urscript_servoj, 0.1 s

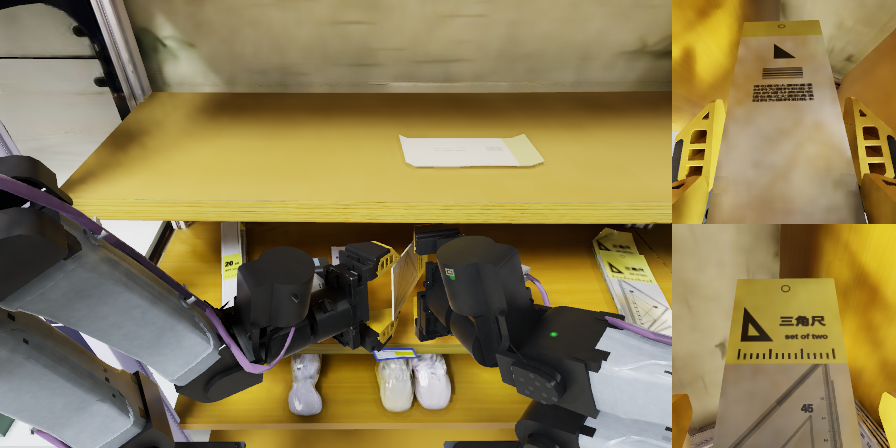R joints 44 37 7 2 29 106, 232 -114 105, 89 20 -40, -40 -5 -91, 92. L joints -58 79 10 58 -2 -111, 189 -62 121, 55 -81 -19, 39 5 92, 73. Camera -155 6 526, 76 1 -65, 0 -100 -1
servoj([0.7687, 0.6531, 0.1298, 0.0427, 0.5048, 1.8534]) # right
rq_move(3) # right
servoj([-1.0111, 1.3728, 0.1712, 1.0094, -0.0337, -1.9402]) # left
rq_move(54) # left

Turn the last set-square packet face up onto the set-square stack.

servoj([0.7901, 0.7290, 0.1347, 0.1037, 0.5234, 1.8668]) # right
rq_move(0) # right
rq_move(73) # left
